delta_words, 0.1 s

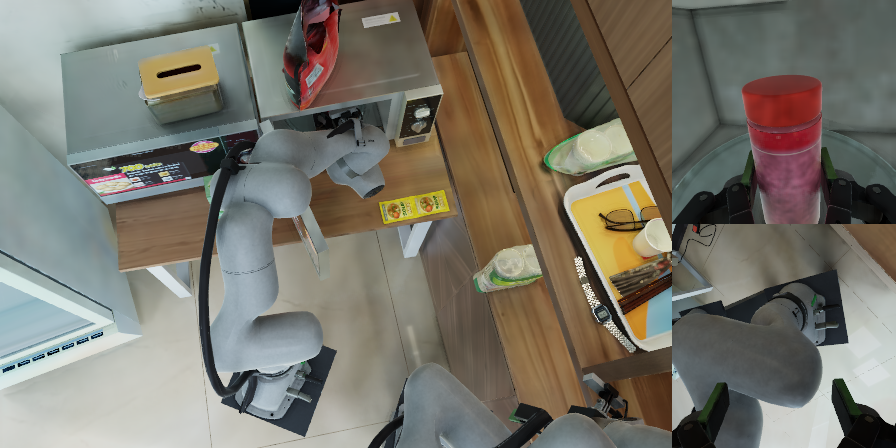R 367 1142 0, -31 94 15, 77 34 -54, 86. L -29 1464 923, -39 7 92, 92 0 39, 50. Camera 1589, 0 94 34, 100 0 0

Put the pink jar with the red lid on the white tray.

R right 0 tipaway 0 close 1 L right 3 up 7 near 7 tipaway 0 close 40
